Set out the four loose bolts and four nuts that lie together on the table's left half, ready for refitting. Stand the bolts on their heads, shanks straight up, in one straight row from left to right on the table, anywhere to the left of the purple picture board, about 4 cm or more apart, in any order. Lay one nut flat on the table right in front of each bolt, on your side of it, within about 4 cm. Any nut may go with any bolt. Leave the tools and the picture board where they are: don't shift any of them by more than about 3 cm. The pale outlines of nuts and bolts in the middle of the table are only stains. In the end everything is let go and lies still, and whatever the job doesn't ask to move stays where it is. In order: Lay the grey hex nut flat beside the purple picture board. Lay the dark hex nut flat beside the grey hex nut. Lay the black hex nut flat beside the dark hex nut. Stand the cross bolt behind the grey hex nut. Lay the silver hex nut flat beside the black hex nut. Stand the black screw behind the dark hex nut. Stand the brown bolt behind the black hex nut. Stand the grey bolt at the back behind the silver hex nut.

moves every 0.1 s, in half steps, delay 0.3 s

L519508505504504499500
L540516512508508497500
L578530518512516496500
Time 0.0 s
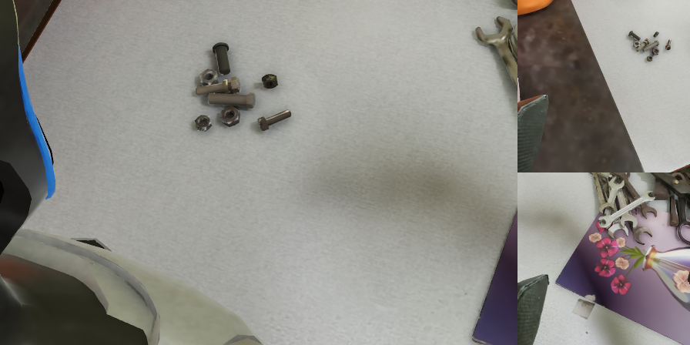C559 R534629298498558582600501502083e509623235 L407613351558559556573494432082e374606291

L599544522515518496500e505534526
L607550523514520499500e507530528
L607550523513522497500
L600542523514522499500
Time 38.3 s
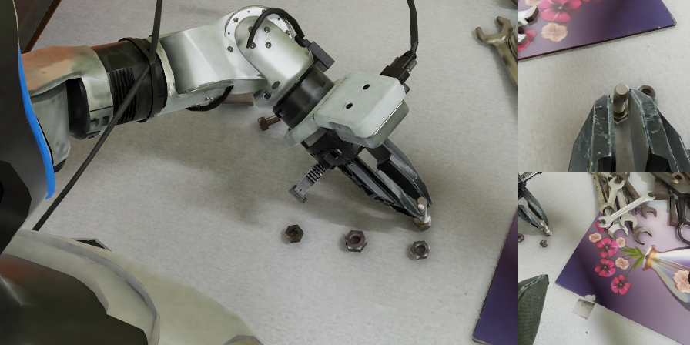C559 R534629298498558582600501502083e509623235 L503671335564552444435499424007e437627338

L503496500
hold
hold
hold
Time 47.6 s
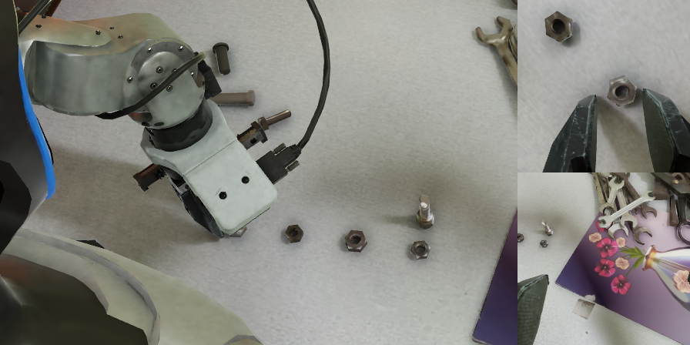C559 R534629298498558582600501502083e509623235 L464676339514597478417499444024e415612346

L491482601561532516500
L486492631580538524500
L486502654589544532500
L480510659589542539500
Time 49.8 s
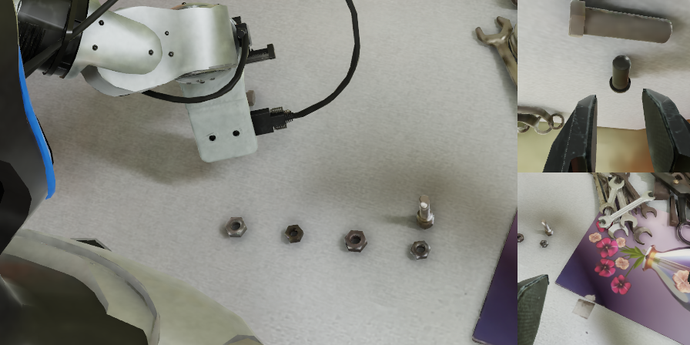C559 R534629298498558582600501502083e509623235 L462672381493582557401499488024e427607348

L499508498
L497504500
L496502501
L497502500500498500476
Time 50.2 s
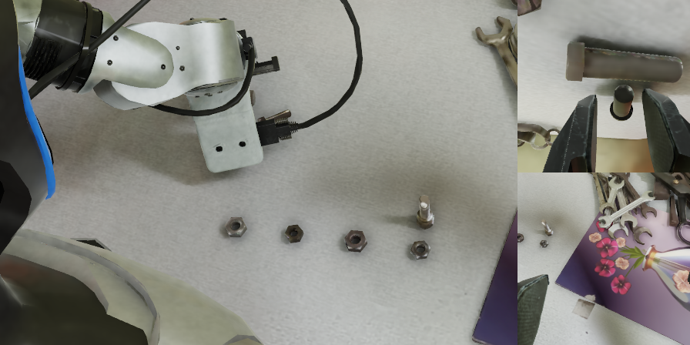C559 R534629298498558582600501502083e509623235 L462676381492582557401499488024e429610347

L496502498500498500476
L497500500500498500490
L499500498500500500490
L497478500500500500490
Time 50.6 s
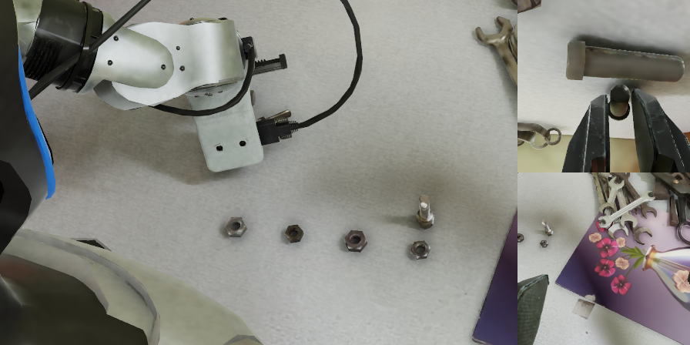C559 R534629298498558582600501502083e509623235 L462676381492581558401499487011e429610347

L499456498
L515450483486496486490
L530458464471492472490
L547468437448484454490
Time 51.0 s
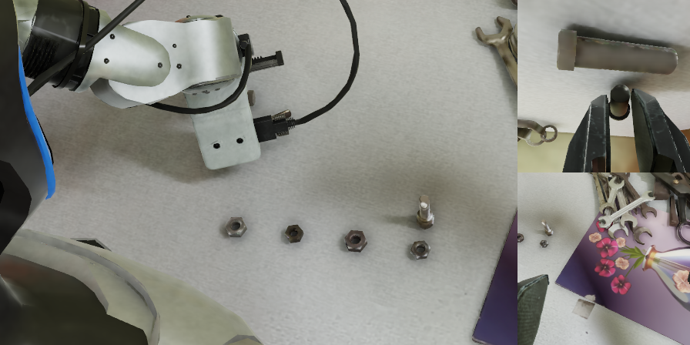C559 R534629298498558582600501502083e509623235 L461674382491581558401499486011e428609347

L562470420434480442490
L572474410423478438490
L575476408419476439490
L576480409417476443490
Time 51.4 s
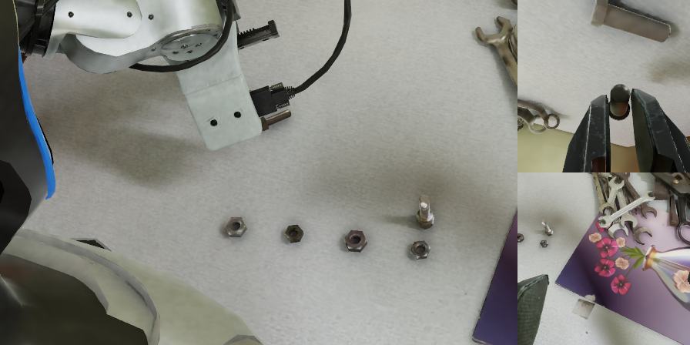C559 R534629298498558582600501502083e509623235 L463668378498588547402509480011e423604348

L576478415417474446490e487548490
L573482415414474448490e497560487
L572480420413474451490
L573482425413478454490
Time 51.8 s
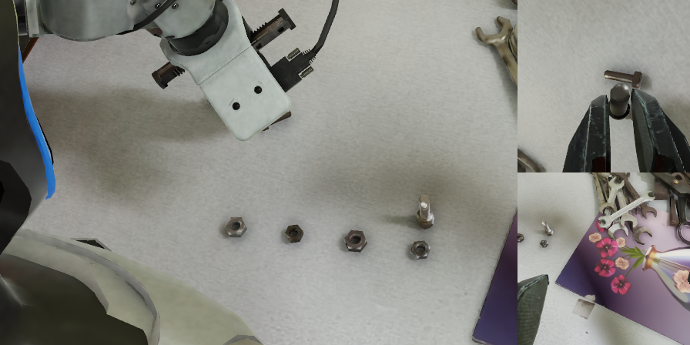C559 R534629298498558582600501502083e509623235 L474667360528596499415524453011e418608347

L570490424411482458490
L554496445428486467490
L541498465447488475490
L523504487472492484490
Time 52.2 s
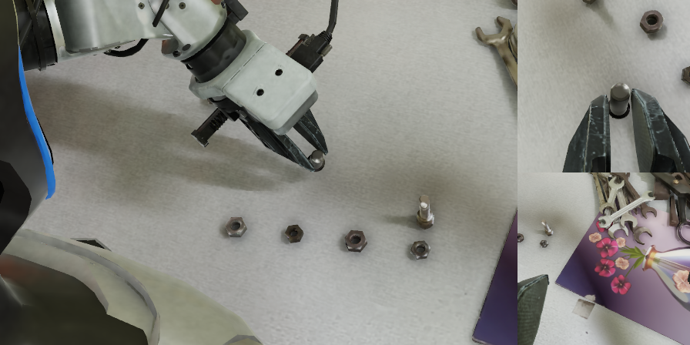C559 R534629298498558582600501502083e509623235 L485669345553574459429511430011e419619344

L515512496487496490490
L507506502497498492490
L507496499498500494490
L502494499
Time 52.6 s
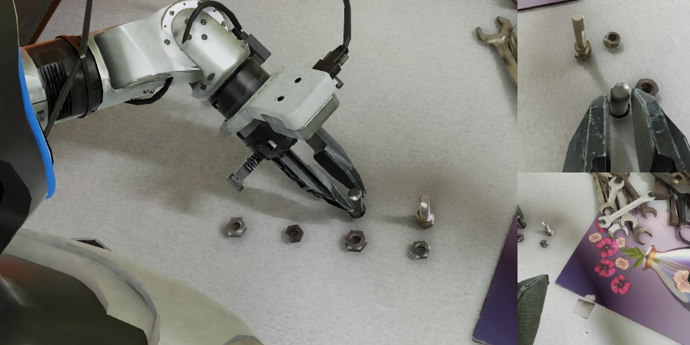C559 R534629298498558582600501502083e509623235 L490672338563554444435498424011e425628340

L503494498
L505494496
L505494496
L505494496
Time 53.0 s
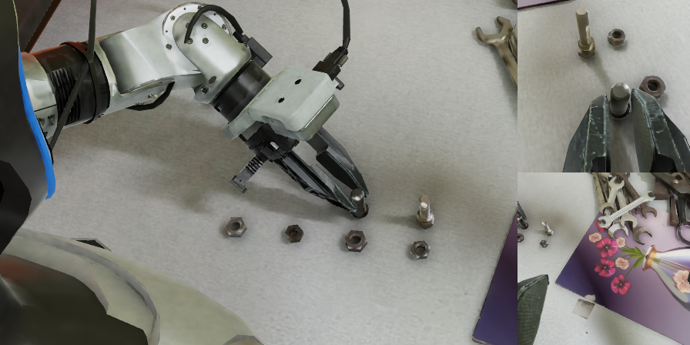C559 R534629298498558582600501502083e509623235 L491672339564553444435499424011e427629339

L503494498
L503494498
L502496499
hold
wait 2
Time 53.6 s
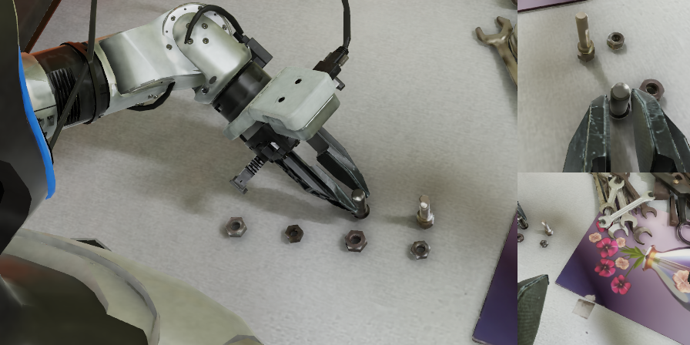C559 R534629298498558582600501502083e509623235 L491672338564552444435498424011e426629339

L501504502502500499490
L500508500503500498490
L500508500
L500504500
L500504500503502500518
L500504500503502500518
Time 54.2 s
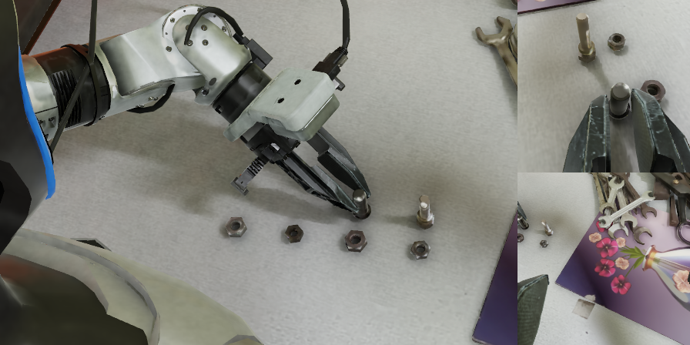C559 R534629298498558582600501502083e509623235 L491672338565551444435499424011e427629339

L500502500503502500514
hold
hold
hold
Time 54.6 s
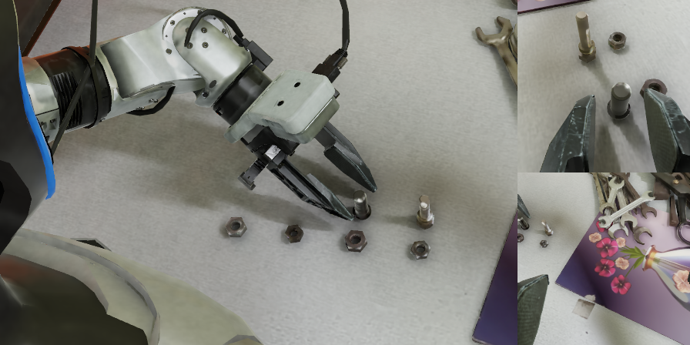C559 R534629298498558582600501502083e509623235 L491672338565551444435500424026e427629339

hold
L494488505
L489476509
L484462512
L484450512
L488460514496494508500
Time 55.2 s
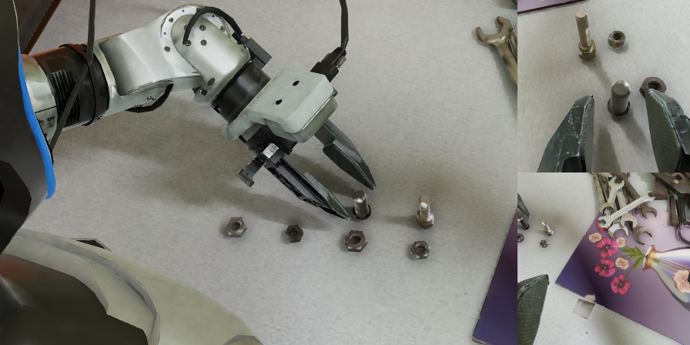C559 R534629298498558582600501502083e509623235 L491672339565552445434501424027e426629339

L493474513495488519500
L490488520495478539500
L481496528496470554500
L475502530497462564500
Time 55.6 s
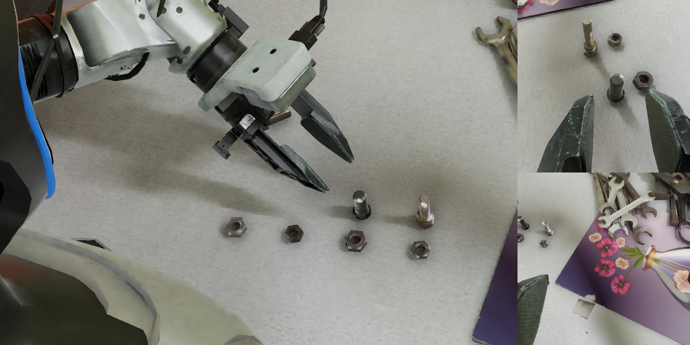C559 R534629298498558582600501502083e509623235 L487665342564555446436499424027e421624342

L472508532496456567500
L468512538500448568495
L465516543504442570495
L462518545512436570500e556482499
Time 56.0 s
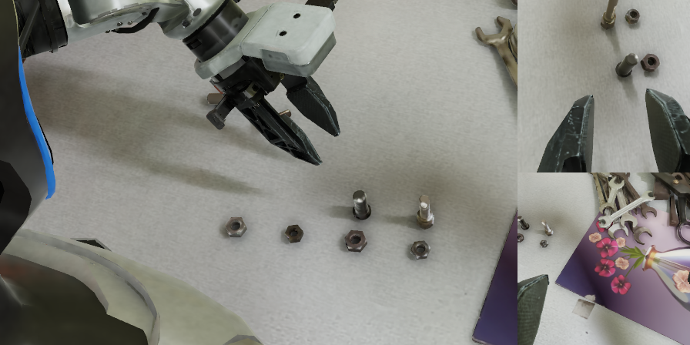C559 R534629298498558582600501502083e509623235 L485663347553573456453482414027e422616346

L458522551516432569500e566490494
L455522556522426564500
L455518563530424561500
L458520551527436547500
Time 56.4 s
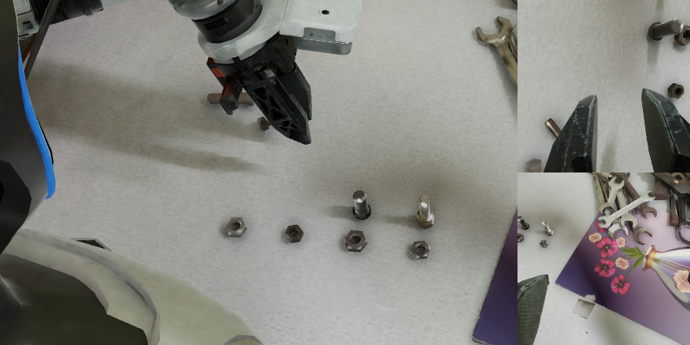C559 R534629298498558582600501502083e509623235 L481666353530591473492474404023e431611347

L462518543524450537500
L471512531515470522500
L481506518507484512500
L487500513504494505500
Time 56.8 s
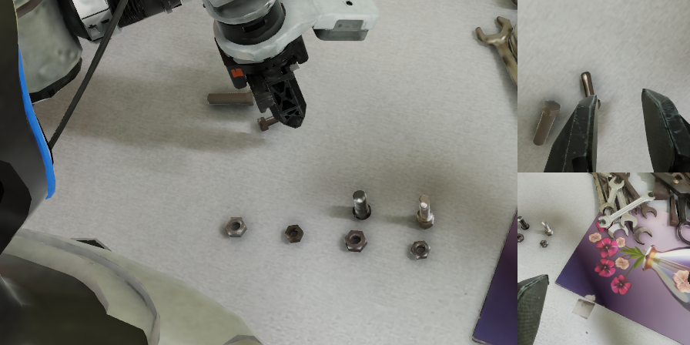C559 R534629298498558582600501502083e509623235 L476669360506600494533493406023e443611343

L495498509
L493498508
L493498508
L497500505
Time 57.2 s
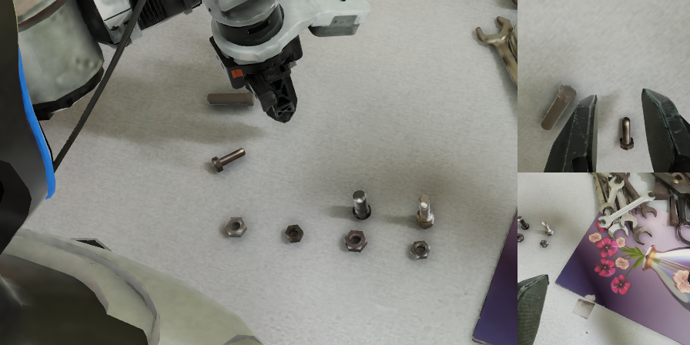C559 R534629298498558582600501502083e509623235 L474671362500600497542498409023e446612342

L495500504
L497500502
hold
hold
